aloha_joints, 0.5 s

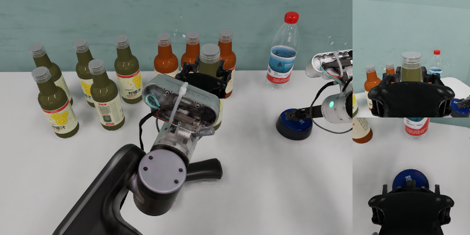R joints 30 32 -21 -85 49 60 -17, 586 -275 60, 64 7 -77, 11 -99 0, 0. L joints -13 4 37 -102 2 20 14, 542 -39 253, 93 -37 1, -37 -93 0, 37. Camera 110 25 588, 68 0 -73, -4 -100 -4
[-0.225, 0.076, 0.648, -1.776, 0.032, 0.358, 0.247, 0.55, 0.524, 0.564, -0.365, -1.482, 0.858, 1.044, -0.297, 0.00]

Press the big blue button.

[-0.446, -0.012, 0.696, -1.405, -0.048, 0.215, 0.279, 0.00, 0.544, 0.605, -0.423, -1.480, 0.942, 1.011, -0.342, 0.00]
